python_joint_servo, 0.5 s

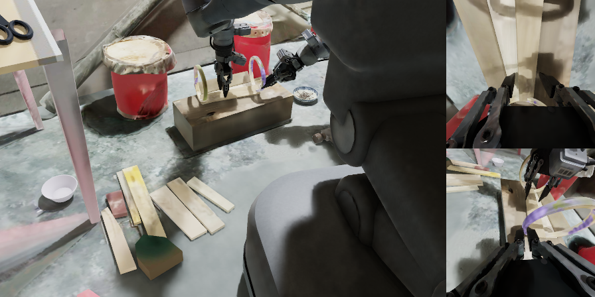R joints -18 81 -19 33 -5 23 -56, 572 60 156, 8 78 -62, 96 11 26, 7. L joints 5 -73 40 -35 18 23 68, 604 198 133, 0 1 -100, -99 -11 0, 51. Camera -648 467 921, 75 -16 -64, -21 -98 0
right.servo_j([-0.319, 1.411, -0.333, 0.571, -0.095, 0.394, -0.969])
right.gripper.move(0.007)
left.servo_j([0.090, -1.280, 0.690, -0.605, 0.314, 0.400, 1.192])
left.gripper.move(0.051)

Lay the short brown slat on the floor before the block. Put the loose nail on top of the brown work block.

right.servo_j([-0.319, 1.411, -0.333, 0.572, -0.096, 0.394, -0.969])
right.gripper.move(0.039)
left.servo_j([0.082, -1.209, 0.684, -0.742, 0.304, 0.463, 1.240])
left.gripper.move(0.056)
